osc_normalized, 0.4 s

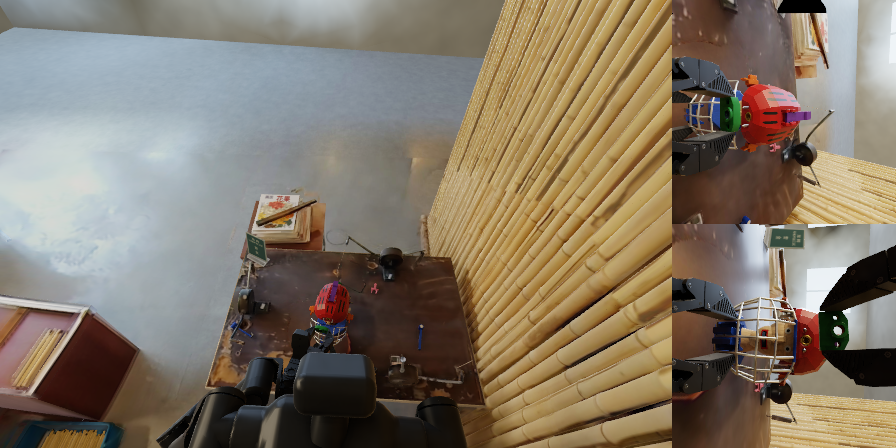R 342 35 62, 99 -11 -10, -11 -99 0, 45. L 337 46 200, 80 -21 -56, -21 -98 6, 45. Camera -99 -3 1261, 66 1 -75, 5 -100 2

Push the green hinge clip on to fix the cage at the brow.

[0.000, 0.000, 0.000, 0.000, 0.000, 0.000, 1.00, 0.040, -0.035, -0.050, 0.097, -0.028, 0.073, 1.00]
